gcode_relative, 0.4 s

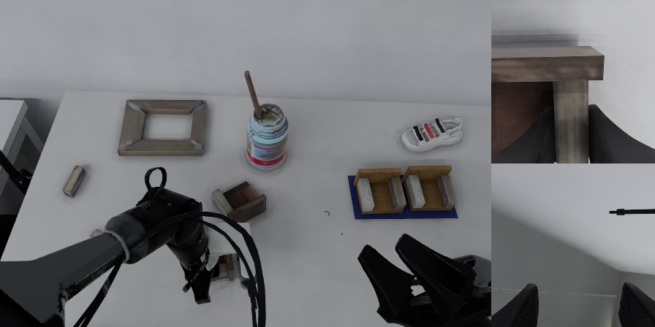R 166 -93 359, 53 73 44, 13 44 -89, 46. L 257 119 39, 2 -15 -99, -98 -20 1, 16. Camera -5 38 762, 56 3 -83, 6 -100 0

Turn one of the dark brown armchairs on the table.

T1 G91 G1 X0.4 Y-0.4 Z-0.2 A0.2 B0.2 C-0.1 S45.5
T2 G91 G1 X14.3 Y2.9 Z18.6 A-0.1 B-1.1 C24.4 S0.0
